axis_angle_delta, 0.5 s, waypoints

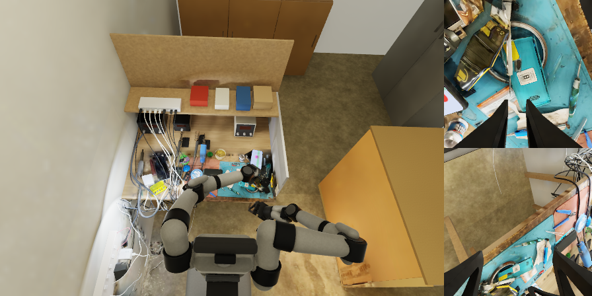R 248 -162 142, 18 55 -82, 25 78 58, 67. L 457 -145 83, 5 -2 -100, -82 56 -6, 17. Camera -110 21 1369, 51 0 -86, 5 -100 3

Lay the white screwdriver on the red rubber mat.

right position: -0.1 -0.4 -0.1; rotation: -0.83 0.14 -0.53 0.3; gripper: 6.8
left position: 0.3 -1.8 -1.3; rotation: -0.93 -0.21 0.30 1.2; gripper: 1.8
